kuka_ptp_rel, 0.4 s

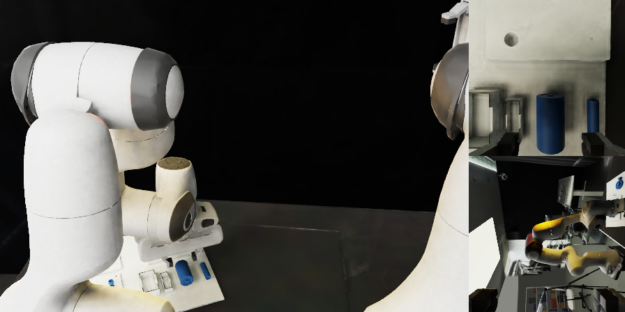R joints 7 6 -44 -95 67 32 17, 401 -310 615, -40 91 -10, 4 -10 -99, 78. L joints -7 13 -1 -155 1 168 13, 396 187 73, 0 0 -100, 38 -93 0, 50. Camera -387 31 880, 84 3 -54, 4 -100 0

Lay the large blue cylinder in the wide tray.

L: PTP_REL {A1 -0.18, A2 4.08, A3 0.25, A4 0.91, A5 0.39, A6 3.15, A7 -0.33}
L: GRIP(50.4)
